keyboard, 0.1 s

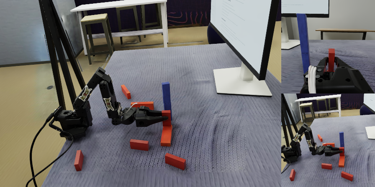R 25 426 585, 100 2 -10, -10 -1 -100, 12. Camera 483, -6 50 87, 99 12 0

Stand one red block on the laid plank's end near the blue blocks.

> f2 x12
